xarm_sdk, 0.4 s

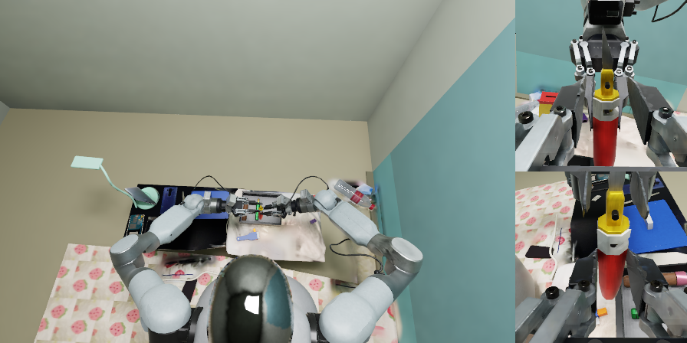R 422 -4 210, -7 91 -40, 98 0 -18, 22. L 429 5 248, 0 -100 0, -98 0 18, 33. Camera 73 -12 1376, 43 3 -90, 5 -100 -1
right.set_servo_cartesian([422.1, -3.9, 209.8, -155.2, -63.8, 67.3])
right.set_gripper_position(202)
left.set_servo_cartesian([429.2, 5.4, 248.1, 89.8, -79.8, 0.2])
left.set_gripper_position(307)

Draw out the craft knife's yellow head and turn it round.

right.set_servo_cartesian([422.1, -3.9, 209.8, -155.5, -63.8, 67.5])
right.set_gripper_position(0)
left.set_servo_cartesian([429.0, 1.4, 248.6, 90.3, -79.8, -0.2])
left.set_gripper_position(0)
